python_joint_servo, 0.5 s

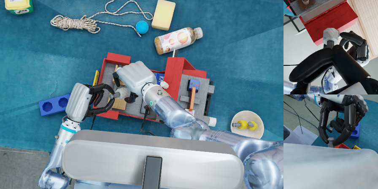R joints 109 -62 0 -105 0 26 -19, 372 80 239, -49 55 -67, 80 59 -11, 41, tips -34 96 116, -52 127 136, -53 87 95, -55 85 65, -70 83 53. L joints 31 -129 -56 -103 1 -25 119, 356 105 247, 17 -98 -7, 87 12 47, 13, tips 19 102 110, 43 109 134, 38 76 82, 48 74 63, 62 70 51. Camera 222 6 1112, 17 2 -99, 12 -99 0
right.servo_j([1.900, -1.083, 0.002, -1.830, 0.004, 0.448, -0.335])
right.gripper.move(0.041)
right.move_thumb(-0.034, 0.096, 0.116)
right.move_index(-0.052, 0.127, 0.136)
right.move_middle(-0.053, 0.087, 0.095)
right.move_ring(-0.055, 0.085, 0.065)
right.move_little(-0.070, 0.083, 0.053)
left.servo_j([0.547, -2.256, -0.973, -1.802, 0.019, -0.445, 2.082])
left.gripper.move(0.013)
left.move_thumb(0.019, 0.102, 0.110)
left.move_index(0.043, 0.109, 0.134)
left.move_middle(0.038, 0.076, 0.082)
left.move_ring(0.048, 0.074, 0.063)
left.move_little(0.062, 0.070, 0.051)

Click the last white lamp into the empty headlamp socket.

right.servo_j([1.872, -1.133, 0.012, -1.844, -0.023, 0.527, -0.334])
right.gripper.move(0.042)
right.move_index(-0.052, 0.126, 0.135)
left.gripper.move(0.000)
